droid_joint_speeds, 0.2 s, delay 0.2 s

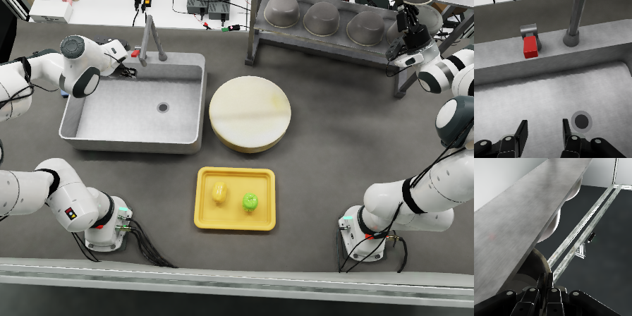R joints -15 8 -6 -127 129 78 52, 647 -510 526, 54 62 57, -81 56 15, 7. L joints -49 -20 45 -148 29 157 -18, 522 460 242, 42 -8 -91, -17 -98 0, 45. Camera -190 7 1220, 35 0 -94, 4 -100 1

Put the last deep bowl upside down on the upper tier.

[0.00, 0.01, 0.00, -0.01, 0.03, -0.01, -0.02, 1.00, -0.02, 0.01, 0.01, 0.00, -0.02, -0.01, 0.02, 0.50]
